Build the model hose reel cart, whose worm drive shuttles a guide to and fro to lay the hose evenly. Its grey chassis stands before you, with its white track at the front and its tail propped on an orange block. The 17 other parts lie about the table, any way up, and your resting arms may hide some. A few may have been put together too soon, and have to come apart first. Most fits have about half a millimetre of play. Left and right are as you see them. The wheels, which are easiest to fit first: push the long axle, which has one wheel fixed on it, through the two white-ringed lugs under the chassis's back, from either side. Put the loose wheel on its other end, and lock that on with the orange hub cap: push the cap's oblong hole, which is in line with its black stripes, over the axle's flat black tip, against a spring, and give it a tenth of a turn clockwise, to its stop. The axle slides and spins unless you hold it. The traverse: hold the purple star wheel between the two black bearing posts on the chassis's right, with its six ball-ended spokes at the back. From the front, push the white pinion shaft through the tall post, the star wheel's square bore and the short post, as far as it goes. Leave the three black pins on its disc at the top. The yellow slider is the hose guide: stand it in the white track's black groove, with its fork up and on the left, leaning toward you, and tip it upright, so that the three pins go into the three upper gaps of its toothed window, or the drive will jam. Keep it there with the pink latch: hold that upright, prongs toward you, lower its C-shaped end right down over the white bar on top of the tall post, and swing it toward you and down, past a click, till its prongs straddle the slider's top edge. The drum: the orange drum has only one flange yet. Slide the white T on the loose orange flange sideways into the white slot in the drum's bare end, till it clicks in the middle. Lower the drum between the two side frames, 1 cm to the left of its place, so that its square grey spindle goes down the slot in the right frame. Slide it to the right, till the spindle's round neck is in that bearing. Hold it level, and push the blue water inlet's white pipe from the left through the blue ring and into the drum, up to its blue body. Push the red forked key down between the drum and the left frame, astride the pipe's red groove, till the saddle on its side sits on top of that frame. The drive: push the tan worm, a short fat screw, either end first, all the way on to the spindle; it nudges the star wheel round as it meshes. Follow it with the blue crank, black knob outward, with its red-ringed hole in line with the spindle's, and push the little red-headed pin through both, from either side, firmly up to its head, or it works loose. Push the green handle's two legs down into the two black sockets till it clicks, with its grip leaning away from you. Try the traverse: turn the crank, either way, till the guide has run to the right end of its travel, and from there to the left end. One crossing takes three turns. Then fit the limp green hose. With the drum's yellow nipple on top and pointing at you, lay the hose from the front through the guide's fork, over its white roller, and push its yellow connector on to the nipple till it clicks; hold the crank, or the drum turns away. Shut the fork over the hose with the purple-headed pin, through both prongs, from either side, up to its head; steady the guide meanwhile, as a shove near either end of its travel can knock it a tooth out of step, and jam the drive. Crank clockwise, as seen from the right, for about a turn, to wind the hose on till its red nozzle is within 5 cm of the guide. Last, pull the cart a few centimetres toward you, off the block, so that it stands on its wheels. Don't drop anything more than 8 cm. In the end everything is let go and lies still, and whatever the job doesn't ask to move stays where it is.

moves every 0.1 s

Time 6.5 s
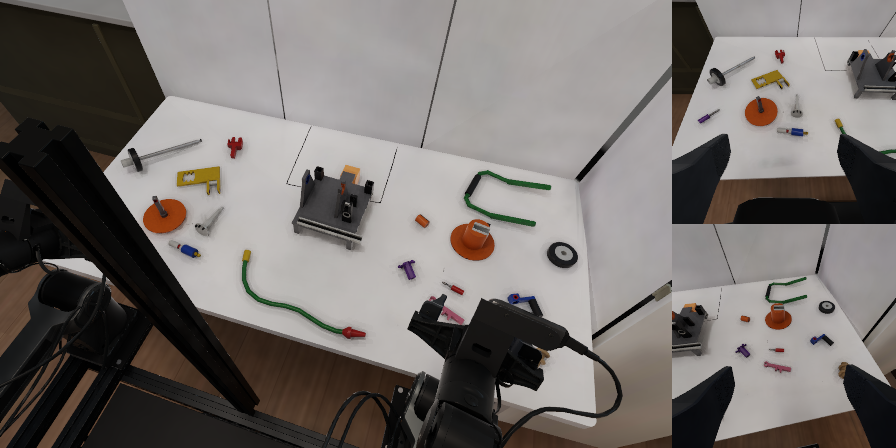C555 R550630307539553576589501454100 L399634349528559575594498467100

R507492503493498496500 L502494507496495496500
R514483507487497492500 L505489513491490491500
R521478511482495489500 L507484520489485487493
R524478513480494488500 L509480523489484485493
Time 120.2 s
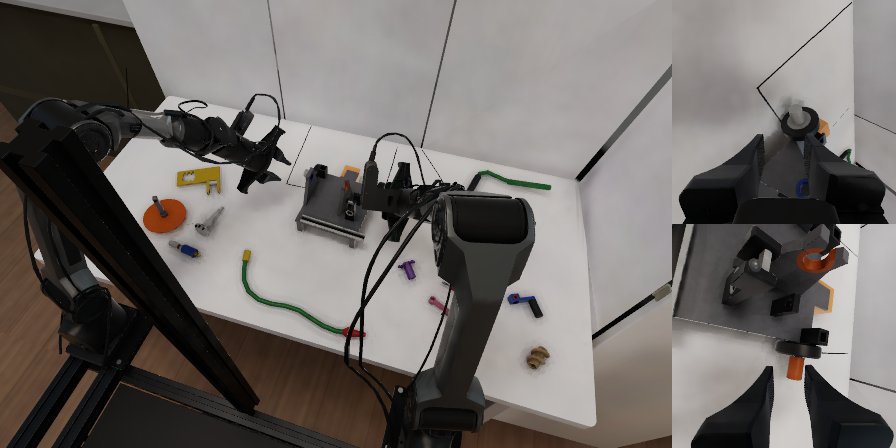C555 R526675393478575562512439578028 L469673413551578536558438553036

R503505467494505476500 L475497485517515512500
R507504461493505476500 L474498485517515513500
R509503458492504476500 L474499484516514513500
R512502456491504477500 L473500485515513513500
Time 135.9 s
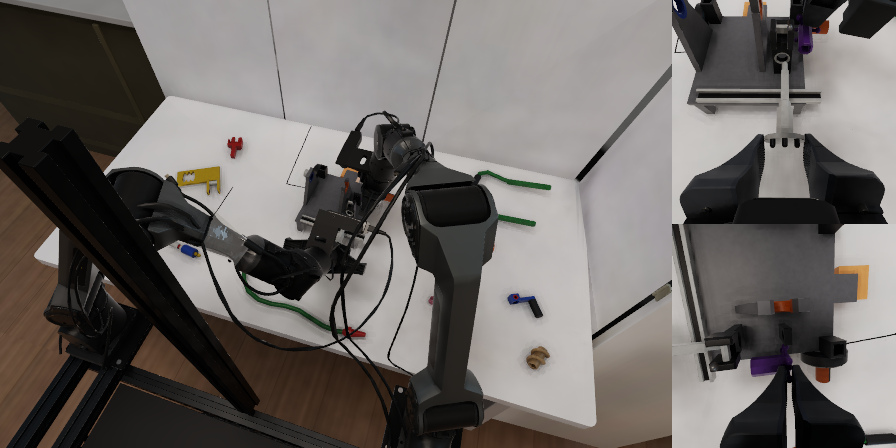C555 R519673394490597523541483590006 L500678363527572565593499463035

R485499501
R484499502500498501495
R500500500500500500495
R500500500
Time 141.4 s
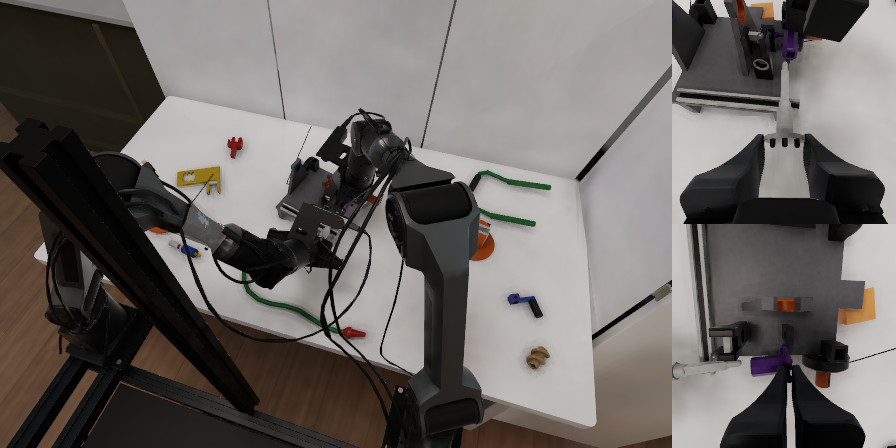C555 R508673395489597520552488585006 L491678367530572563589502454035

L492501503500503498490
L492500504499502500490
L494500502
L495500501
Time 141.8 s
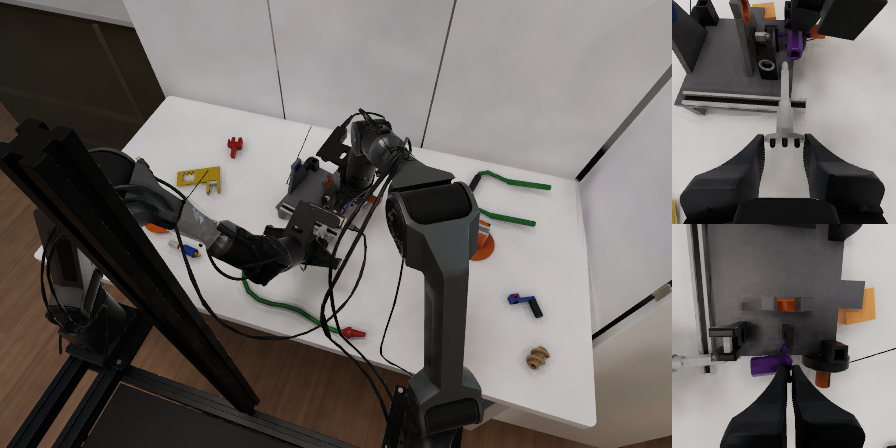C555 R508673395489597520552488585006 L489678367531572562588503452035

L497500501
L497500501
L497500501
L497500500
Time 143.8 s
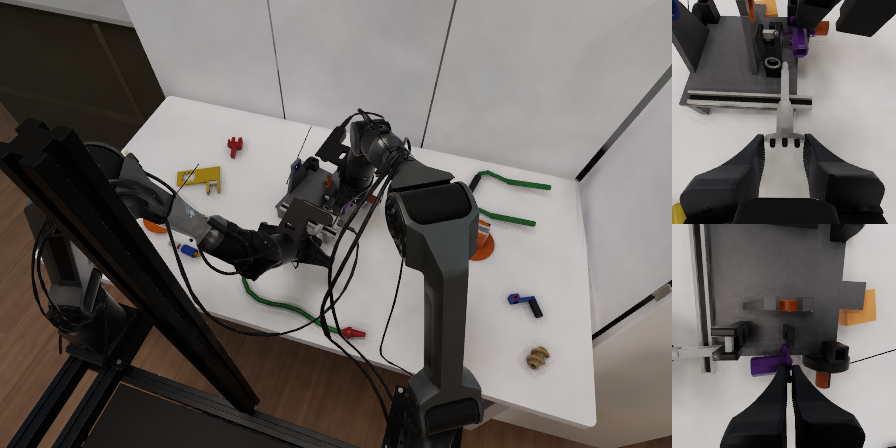C555 R508673395488597520552488585006 L487678368533573560586503449035

L493500503500501501490
L494500503
L496500503
L498500502
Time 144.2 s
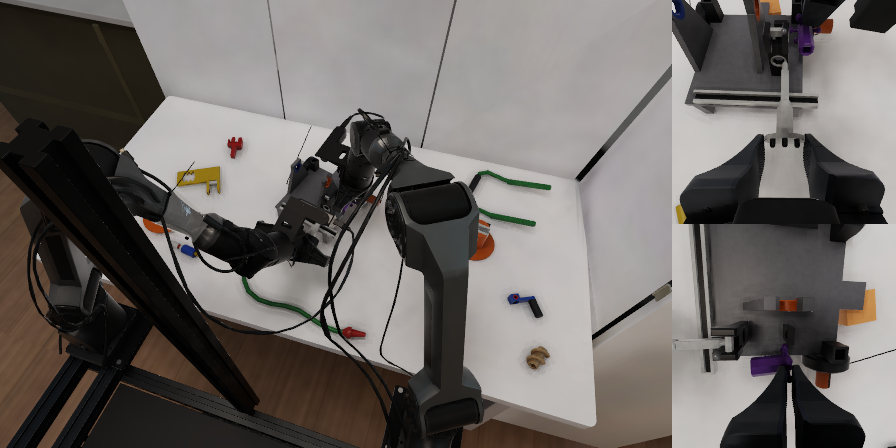C555 R508673395488597520552488585006 L485678369533574559586503449035

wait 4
L498500501501501499490
L495499502500502500490
L496499502
hold
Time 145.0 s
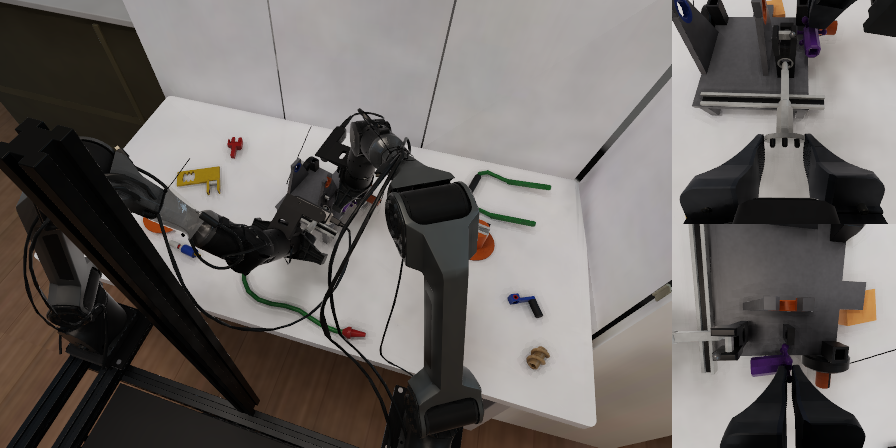C555 R508673395488597520552488585006 L483678370533573559585503448035

hold
L501501498
L501501498
L501501498
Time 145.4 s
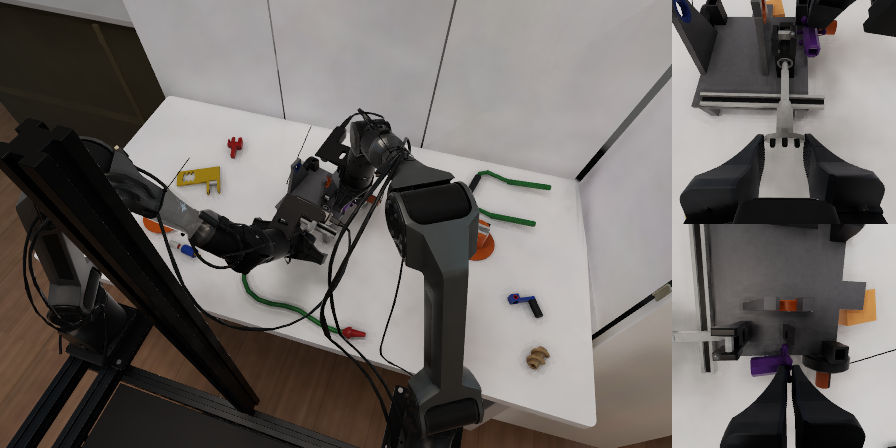C555 R508673395488597520552488585006 L483678370533574559585503448035

hold
hold
L498502499501502499490
L496502500500502501490
L496501500
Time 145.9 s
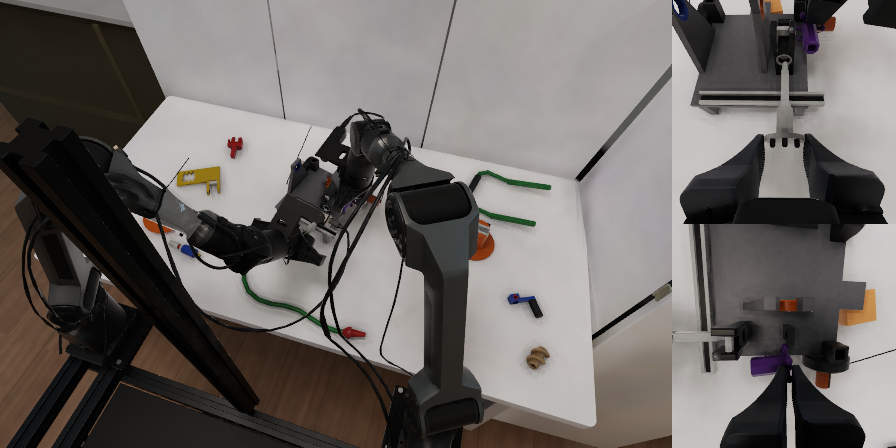C555 R508673395488597520552488585006 L483678369534574558584504446035

L498500501
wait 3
L498500499501500498490
L497499497500500500490
L497499497
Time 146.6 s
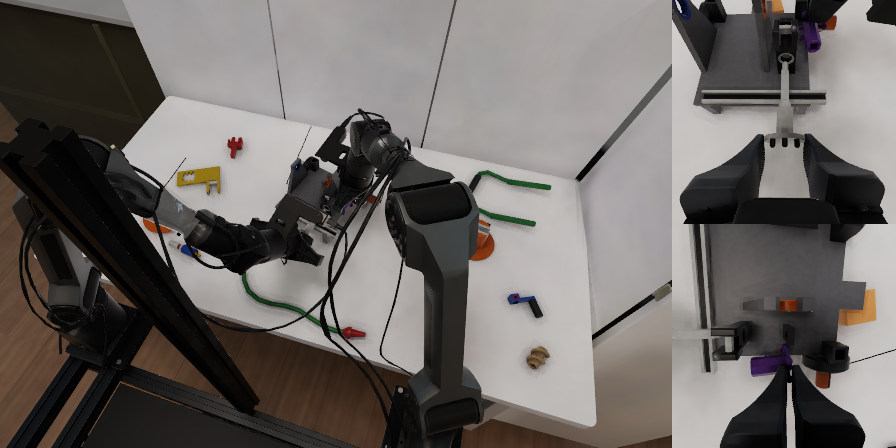C555 R508673395488597520552488585006 L482678369534574558584504446035

L498500497
L499500497
L500500497
L500500498
hold
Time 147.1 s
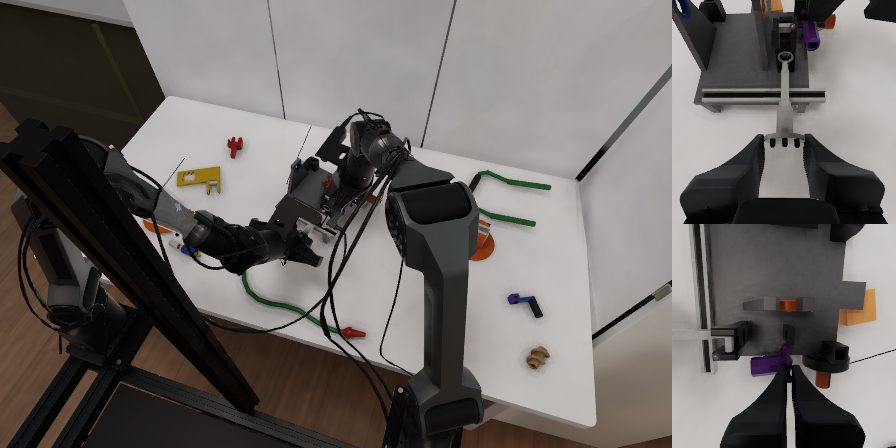C555 R508673395488597520552488585006 L482678369534574558584504446035

hold
hold
hold
hold
hold
hold
hold
L500500503
L500500502
L500500502
L500500502
L500500502
L500500502
L500500502
hold
hold
hold
hold
L501501502
L501501502
hold
hold
L502500499
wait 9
L502501502499501500490
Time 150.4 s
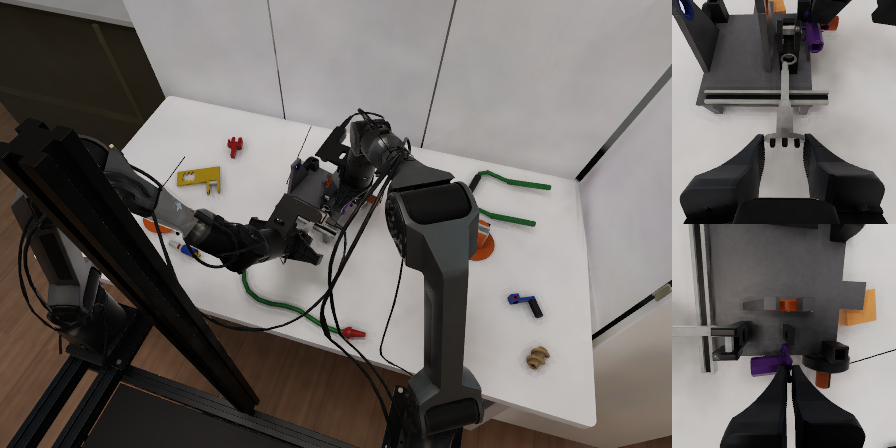C555 R508673395488597520552488585006 L482678370534574558584504446035

L502501502
L501501502
L499500502
hold
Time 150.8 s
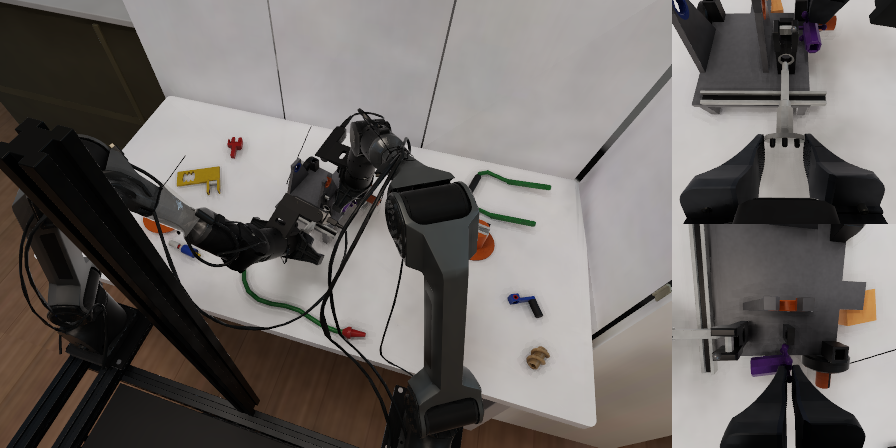C555 R508673395488597520552488585006 L482678370535575557584503446035

L499500502
hold
hold
hold
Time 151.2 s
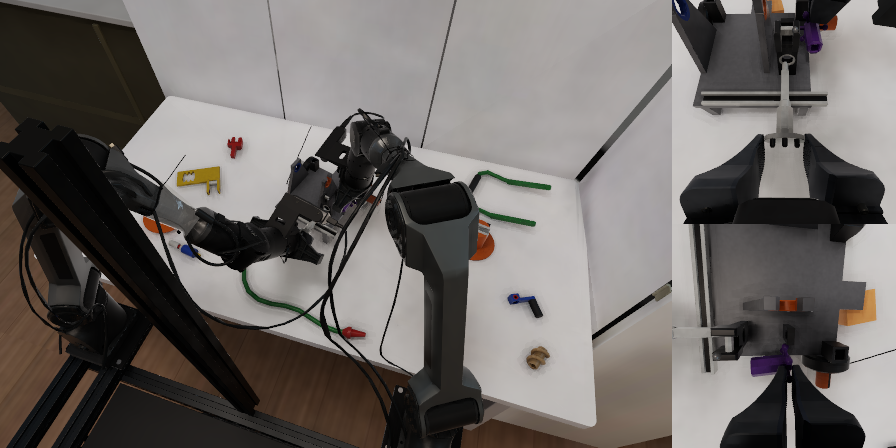C555 R508673395488597520552488585006 L482678370534575557584503445035

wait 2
L501501503501500497490
L503500506501499499490
L503500505
L501500503
hold
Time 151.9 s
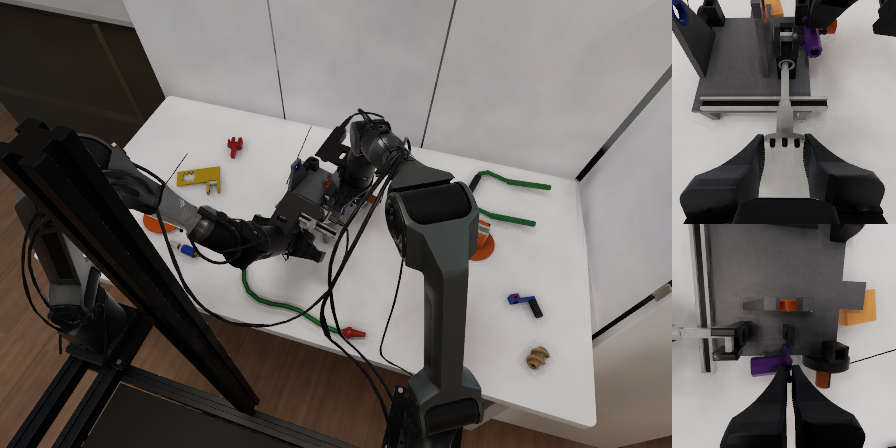C555 R508673395488597520552488585006 L483678371535574557584503445035

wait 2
L501500503
L502500505
L504500507
L505500508
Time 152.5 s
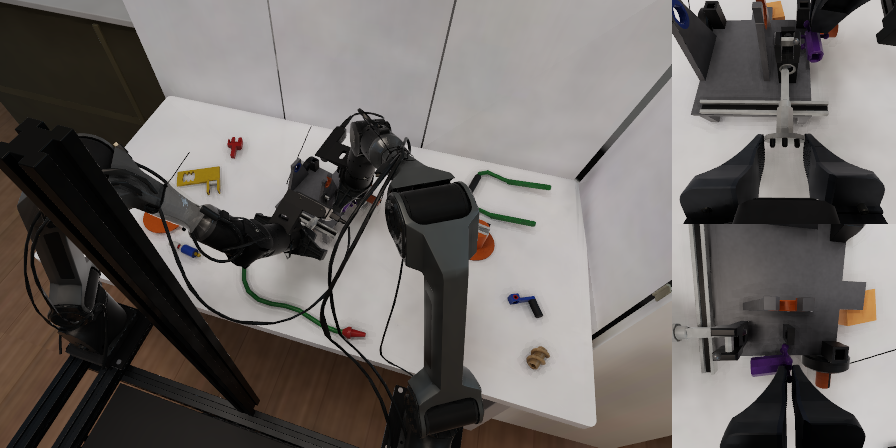C555 R508673395488597520552488585006 L484678373535574558584503446035

L504500506
L504500506
L503500507
L503500506
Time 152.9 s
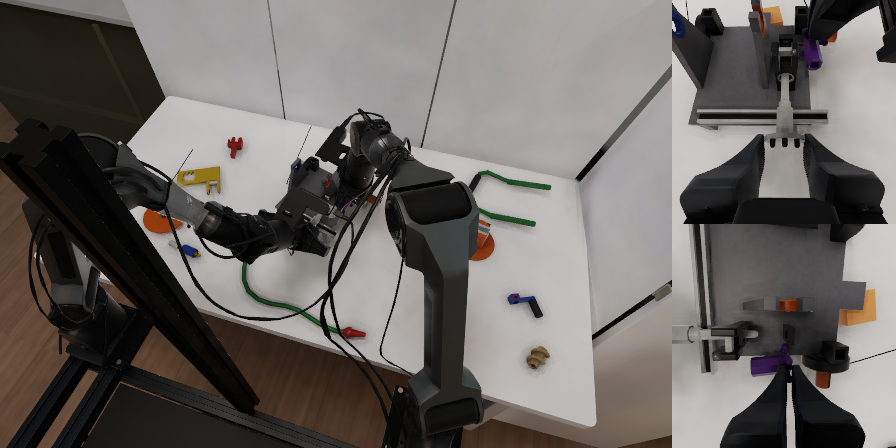C555 R508673395488597520552488585006 L486678375535574558584503445035

L503500506
L504500507
L503500506
L503500506
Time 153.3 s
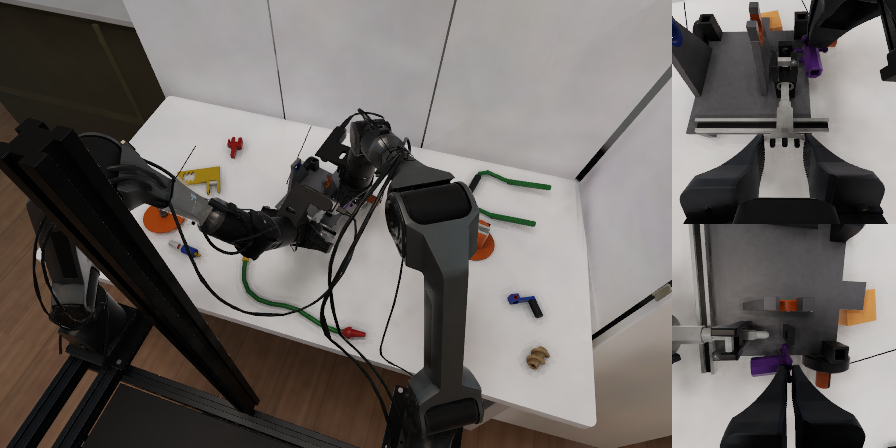C555 R508673395488597520552488585006 L487678377535573558583504445035

L503500506
L503500506
L502500504
L500500502
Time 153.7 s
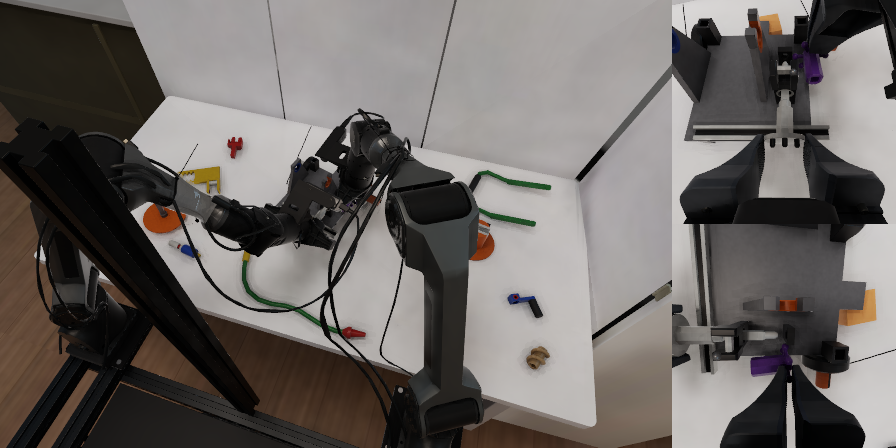C555 R508673395488597520552488585006 L488678378535574558583504445035

hold
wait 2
R499500500500500500514
R500500500500500500506
hold
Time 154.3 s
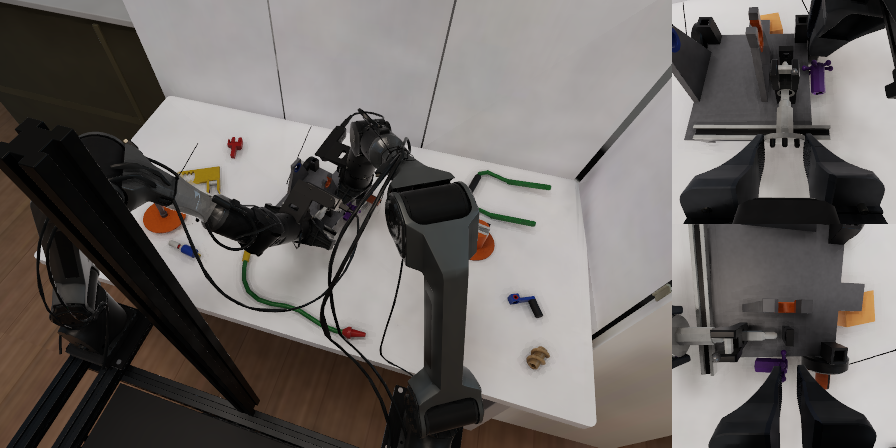C555 R507672396488597521552488584013 L488678378535574558584504445035

hold
hold
hold
hold
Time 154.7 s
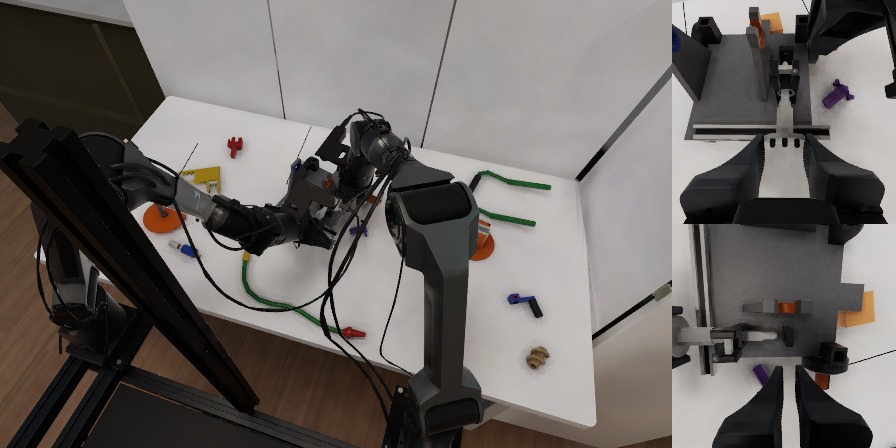C555 R507672396488597521552488584012 L488678378535574558584503445035

R501491499
R501481499
R501475498
R501471497
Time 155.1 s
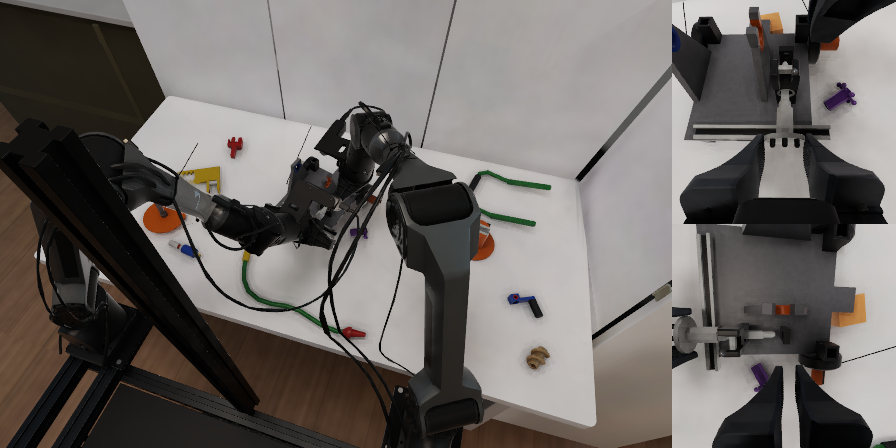C555 R507668396488597521552488585012 L488678378535574558584503445035

R501479497
R501489497
R501496497
R501498497
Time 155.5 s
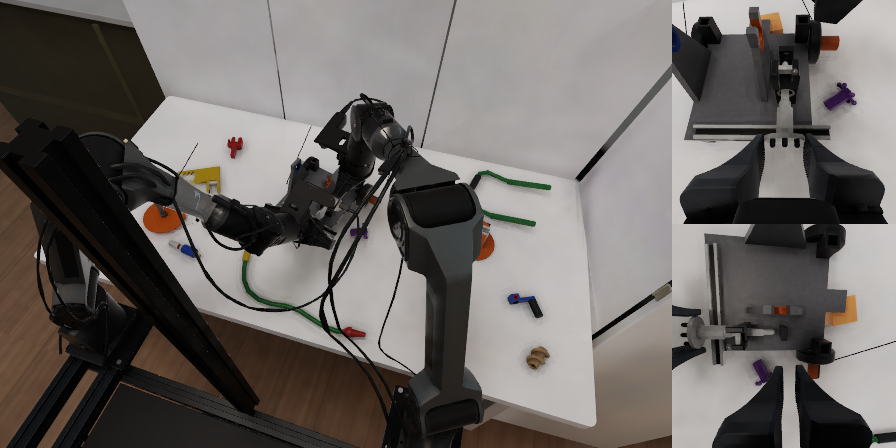C555 R507664396488597521552488584012 L488678378535574558584503445035

R501498498
R501498498
R501498498
R501498499
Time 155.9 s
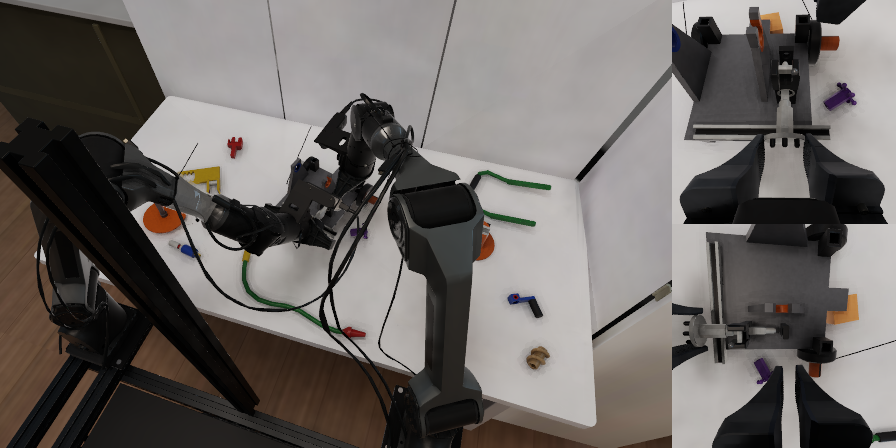C555 R507664395488597520552489584012 L488678378535574558584503445035

hold
hold
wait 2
L501501499501501497490
L502502497502501494490
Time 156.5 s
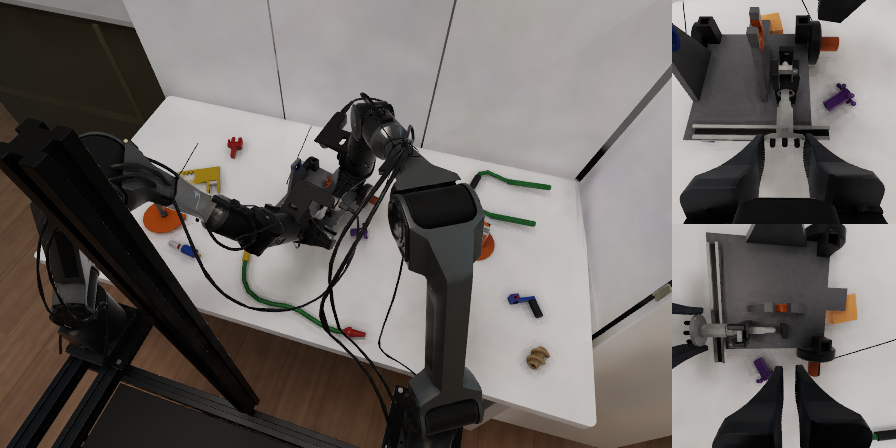C555 R508663395488597521552489584012 L488678378535574558584503446035

L501502497502501495490
L500502498502501497490
L500502501
L500502504
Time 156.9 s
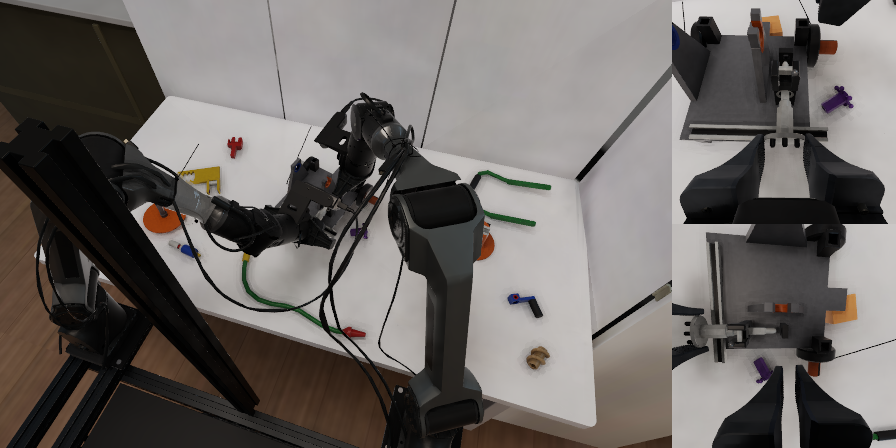C555 R508663395488597521552489584012 L488678378537572558584500446035

L501502504
L502502505
L503502507
L503501506
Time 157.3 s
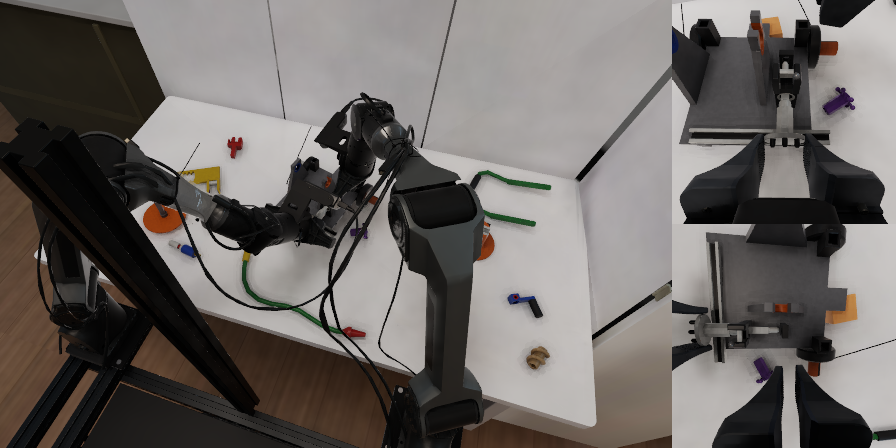C555 R508663395488597521552489584012 L489678379537572558584500445035

L503501504
L502500502
L502501502
hold
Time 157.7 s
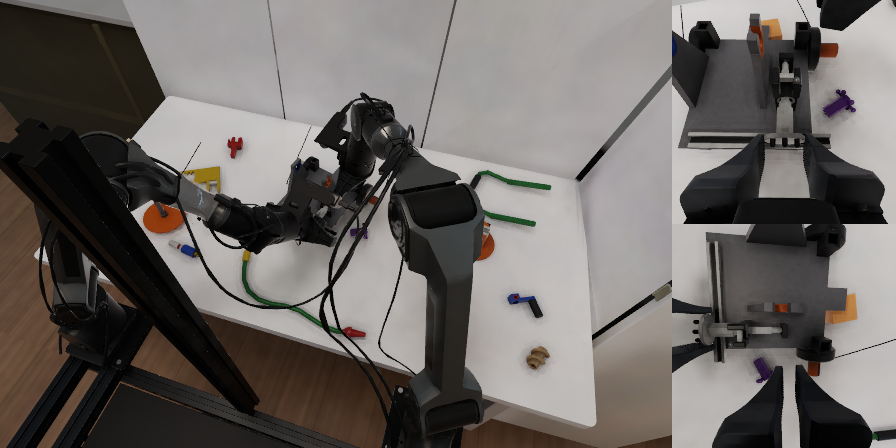C555 R508663395488597521552488584012 L489679380538572558584501445035

hold
hold
hold
hold
L500500500500500500490
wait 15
L500499498501500499490
L500498495500499500490
L500498495
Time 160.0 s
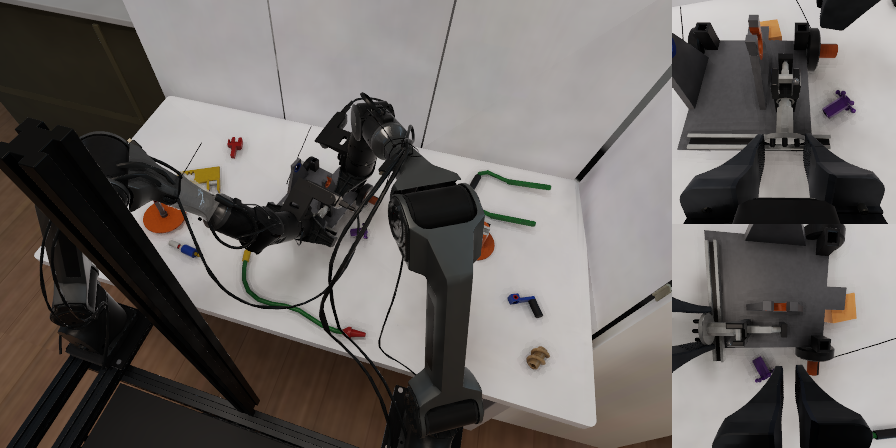C555 R508663396488597521552488584012 L489679380538572559584501445035

L500498497
L500498497
L500498497
L500498497
L500498497
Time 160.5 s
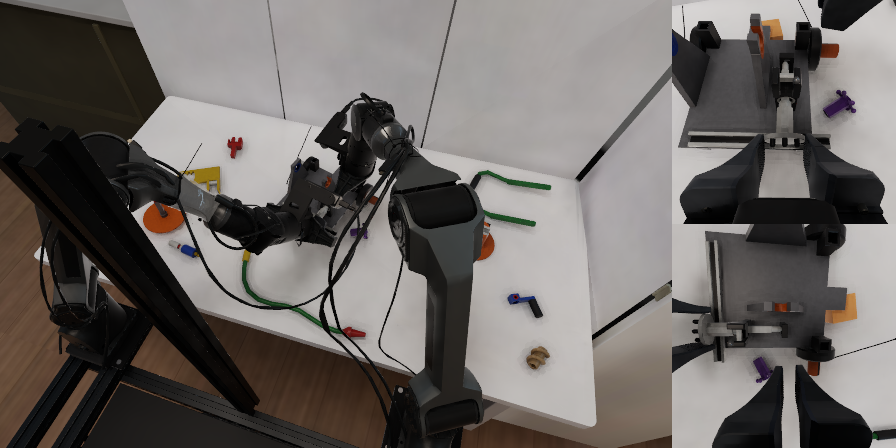C555 R508663395488597521552488584012 L489679380537572559584501446035

L501498497
L501498498
L501499499
hold
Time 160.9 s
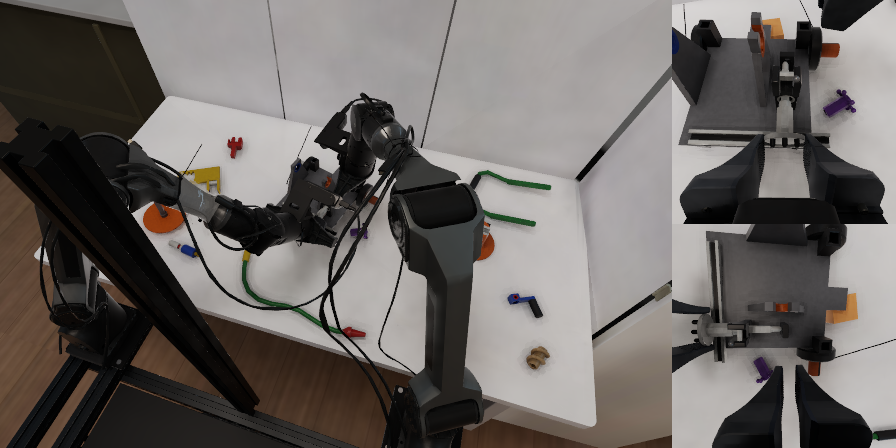C555 R508664395488597520552489585012 L489678380537572559585501447035

hold
L501499498501502499490
L501499498
hold
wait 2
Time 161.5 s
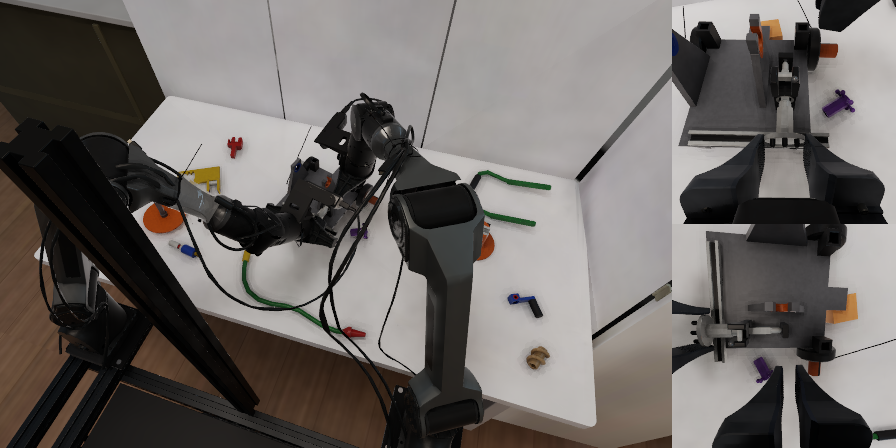C555 R508664395488597520552489585012 L489678380537572559584501446035

hold
L501501502
L502502505
L502502504
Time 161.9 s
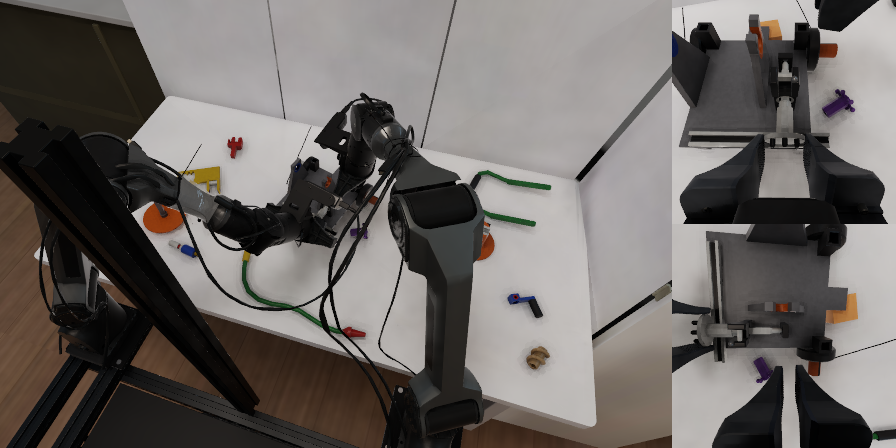C555 R508664395488597520552489585012 L489678380537572559584501445035

L502502504
L501502503
L501502503
L501502503
L501502503
L501501503
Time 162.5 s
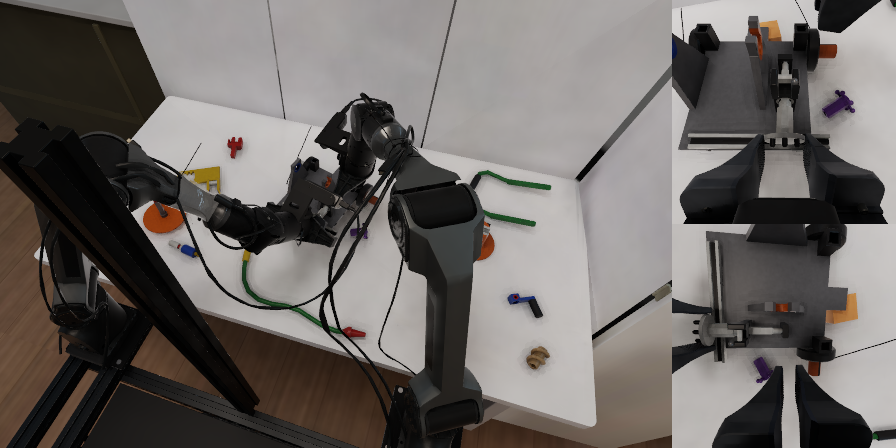C555 R508664395488597520552489585012 L489678380538572559583501445035

L501501502
L501501502
hold
hold
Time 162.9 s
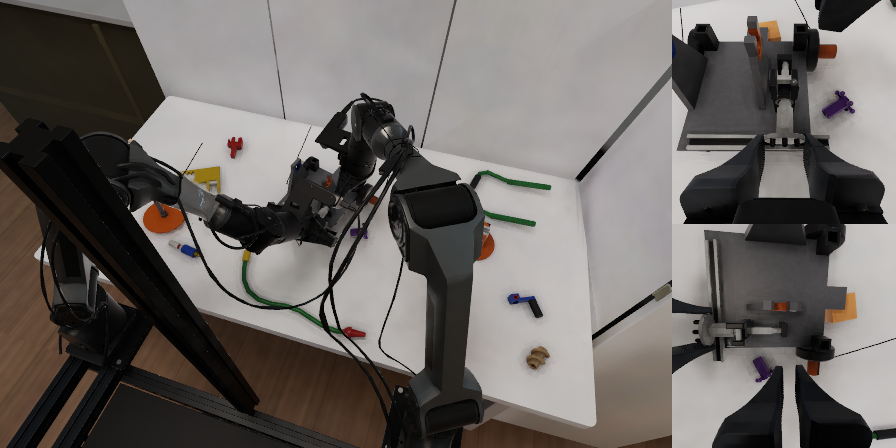C555 R508663396488597521552488584012 L490679380538572559583501445035

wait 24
L499500497
L498500495500499500490
L498500495
L498500496
L498500497
L498500497
L498500497
L498500497
L498500497
L498500498
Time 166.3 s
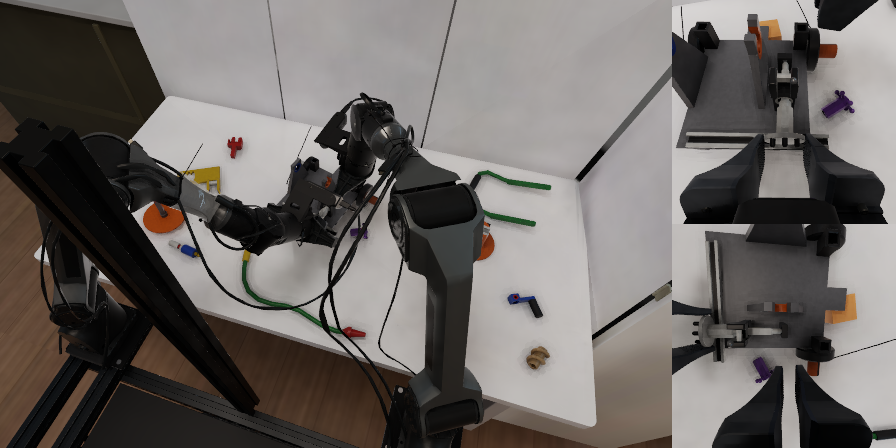C555 R508663395488597521552488585012 L490679380537572559584501446035

L498500499
hold
hold
L498500499501501500490
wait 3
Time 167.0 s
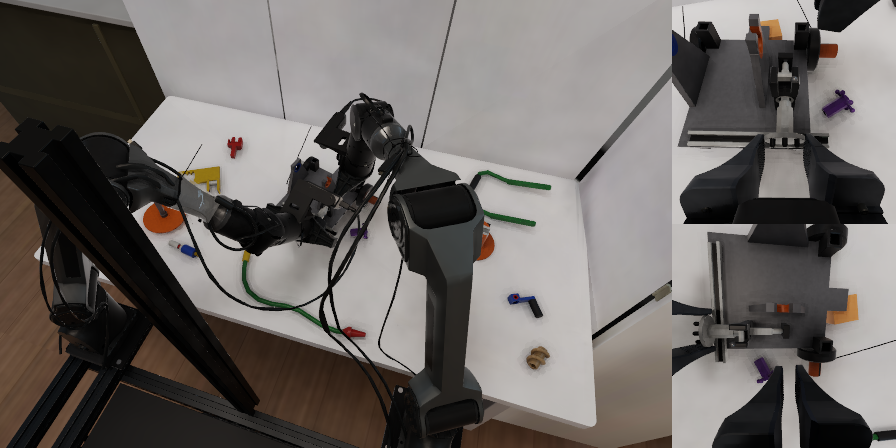C555 R507663395488597520552489585012 L489678380537572559584501446035

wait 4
L502501502
L502501502
L501501502
L501501502
L501501502
L501501502
L501501502
L501501502
L501500502
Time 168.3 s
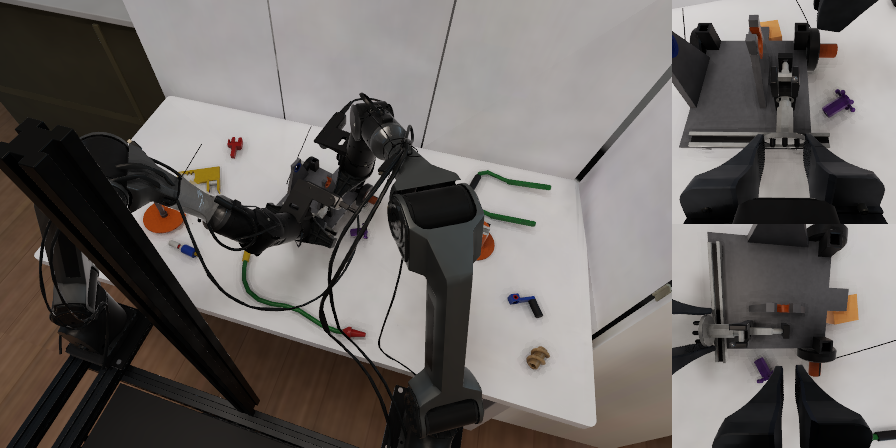C555 R507663395488597520552489585012 L489678380537571559584502445035

L501501501
hold
L503501503
L502501503
L502501502
hold
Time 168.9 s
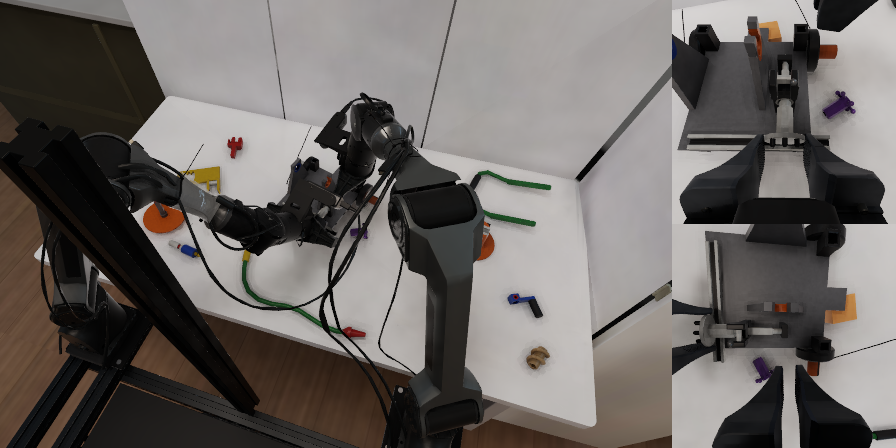C555 R508663396488597521552488584012 L490679380537571559584502445035

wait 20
L499500497500500498490
L498499494499500500490
L499499495
L498499495
L498499496
L498499496
L498499496
L498499496
L499499496
L499499497
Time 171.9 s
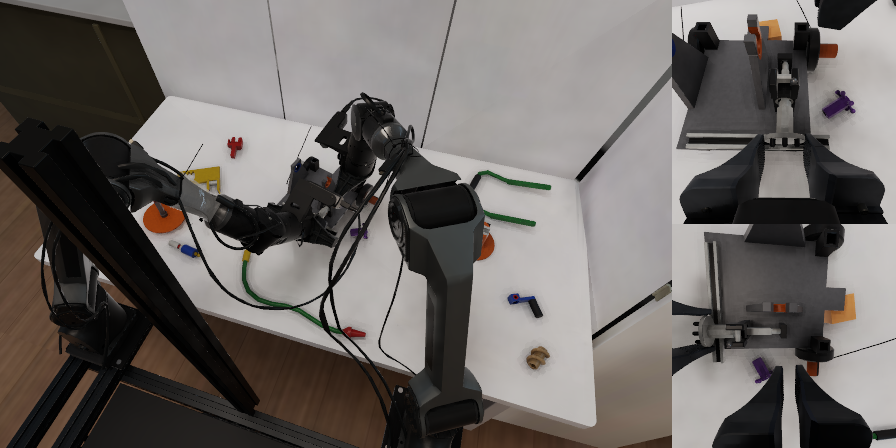C555 R508663396488597521552488584012 L490679380537572559584501445035

L499499498
L499499498
hold
hold
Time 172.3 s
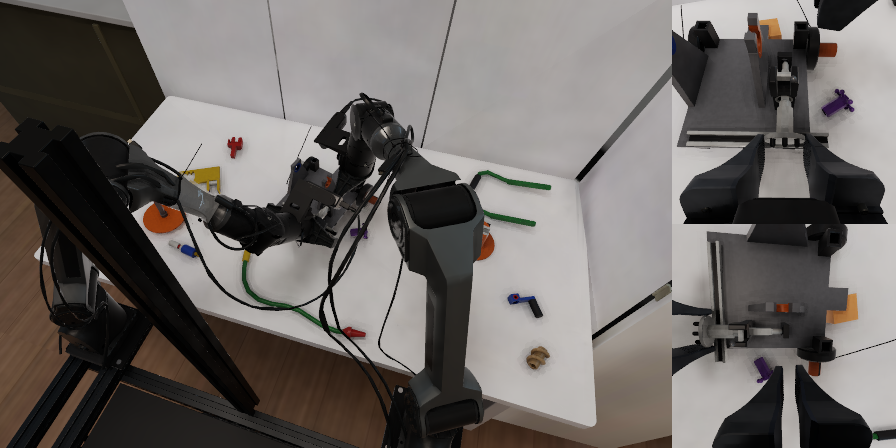C555 R508663395488597520552489585012 L489678380537572558584501446035

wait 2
L499500500501500499490
L499500501501500498490
L500500504
L501501504
L500501503
L501501503
L500501503
L500501503
L500501503
L500501503
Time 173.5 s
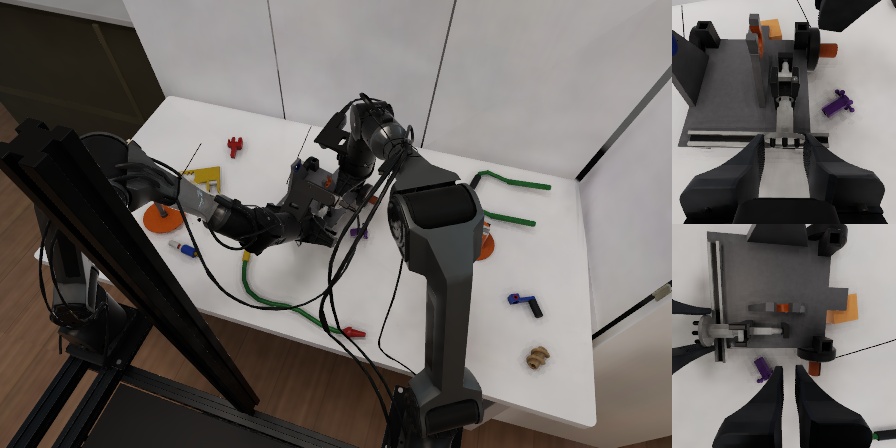C555 R508663395488597520552489585012 L489678380537572559584501446035

L500501502
L500501502
hold
hold
L500500501500500500490
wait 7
L498501495502500503490
L495501491505500505490
